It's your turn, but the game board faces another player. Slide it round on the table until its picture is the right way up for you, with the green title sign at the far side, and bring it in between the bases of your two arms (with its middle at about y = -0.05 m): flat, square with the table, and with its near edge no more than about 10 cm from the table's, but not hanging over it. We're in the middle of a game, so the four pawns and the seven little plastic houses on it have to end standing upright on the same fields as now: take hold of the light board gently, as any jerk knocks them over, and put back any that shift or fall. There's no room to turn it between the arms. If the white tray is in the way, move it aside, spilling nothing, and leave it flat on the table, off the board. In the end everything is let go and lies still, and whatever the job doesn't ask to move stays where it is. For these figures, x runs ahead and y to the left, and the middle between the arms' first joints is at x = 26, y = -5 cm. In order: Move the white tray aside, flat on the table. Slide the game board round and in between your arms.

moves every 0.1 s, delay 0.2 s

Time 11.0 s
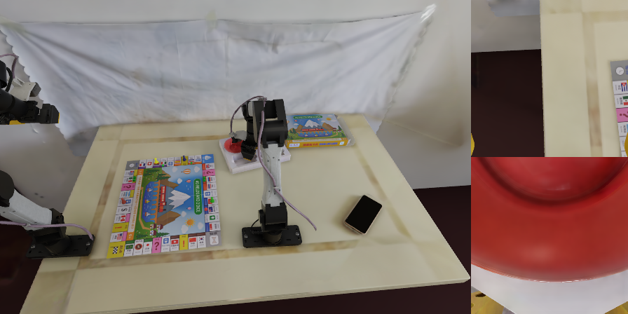C545 R518713464501600499543501590059 L342634425496586551600502505094

R500499500500500500495
R500499500500500500490
R500499500500500500490
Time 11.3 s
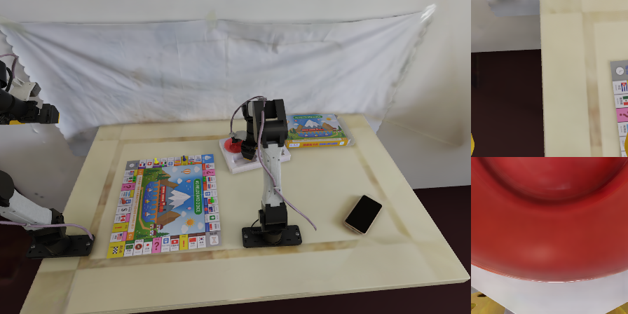C545 R518713464501600499543501590056 L342634425496586551600502505094

R500499500500500500490
R500499500500500500490
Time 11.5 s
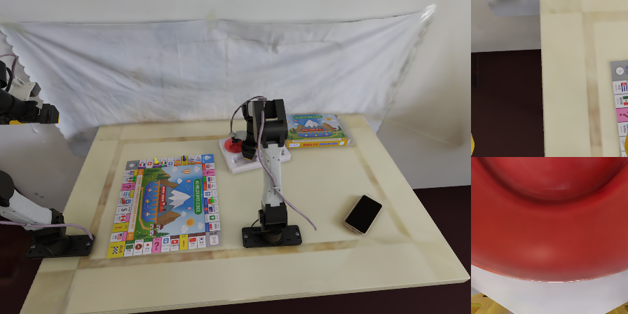C545 R518713464501600499543501590049 L342634425496586551600502505094

R500499500500500500490
R500499500500500500490
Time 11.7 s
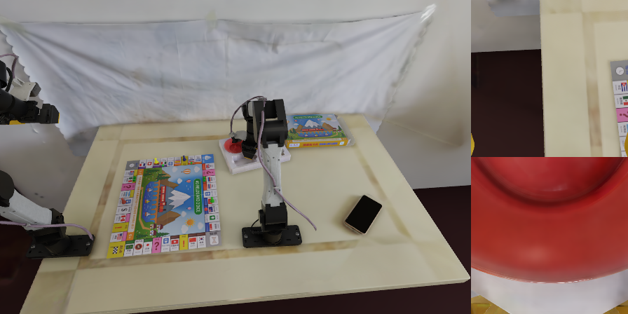C545 R518713464501600499543501590042 L342634425496586551600502505094

R500500500500500500490
R500499500500500500495
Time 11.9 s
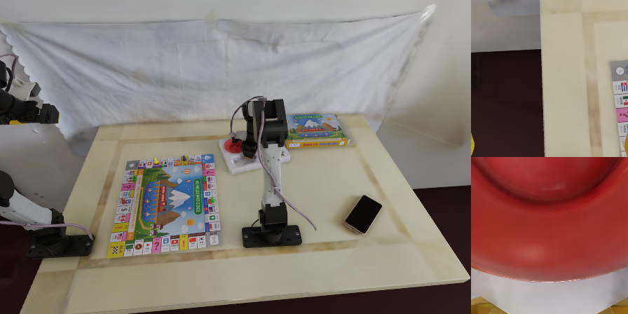C545 R518713464501600499543501590039 L342634425496586551600502505094

R500499500500500500495
R500496504500500500495
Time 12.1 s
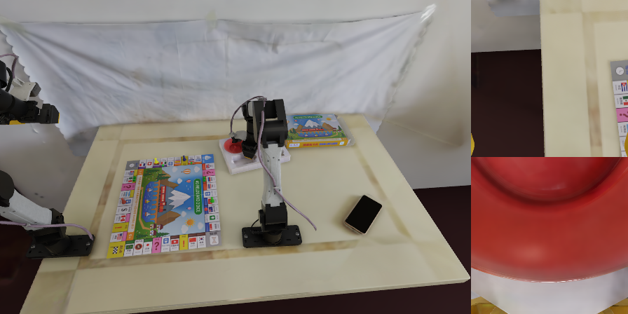C545 R518713464501600499543501590039 L342634425496586551600502505094

R499493508500500500505
R499484509
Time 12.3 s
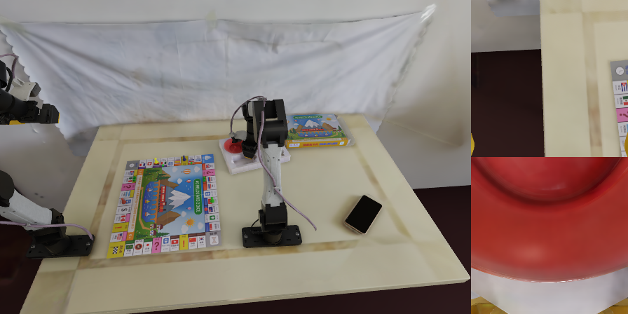C545 R518713464501600499543501590039 L342634425496586551600502505094

R499478511
R499477508504500500500
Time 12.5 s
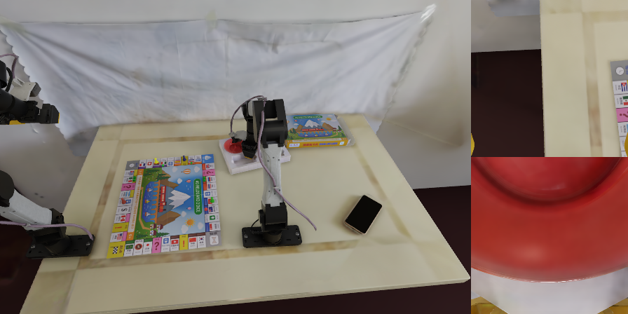C545 R518712463501600497543502590039 L342634425496586551600502505094

R499478505505500500500
R500481504505500500500
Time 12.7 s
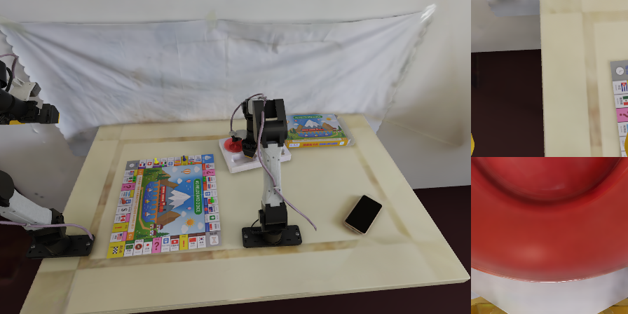C545 R518710463501600495543504590039 L342634425496586551600502505094

R499482505505500500500
R499481505505500501500
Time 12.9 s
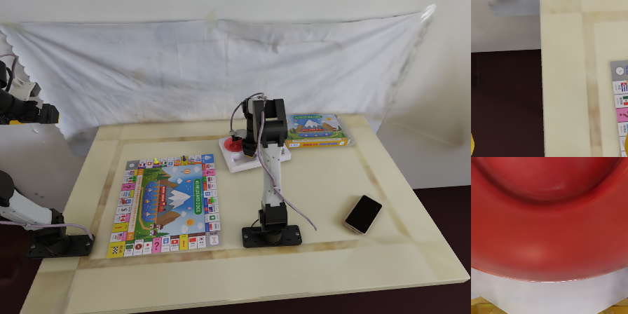C545 R518710463501600495543504590039 L342634425496586551600502505094

R499481505505500501500
R499482505505500501500
R499482506505500500500
R500483505505500500500
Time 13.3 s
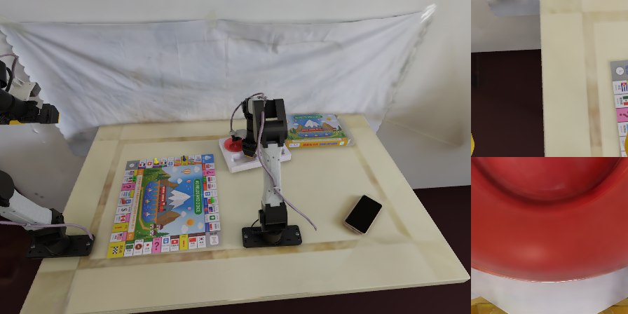C545 R518710463501600495543504590039 L342634425496586551600502505094

R500488505504500500500
R500494504
